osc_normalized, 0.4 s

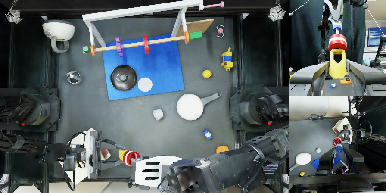R -143 1 349, -17 51 -84, 14 86 49, 23. L -146 69 244, 0 -94 34, -100 0 -1, 32. Camera 3 -10 870, 6 1 -100, 0 -100 -1

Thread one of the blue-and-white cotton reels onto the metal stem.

[0.000, 0.042, -0.068, 0.000, 0.000, 0.000, 0.69, 0.000, 0.000, 0.000, 0.000, 0.000, 0.000, 0.36]
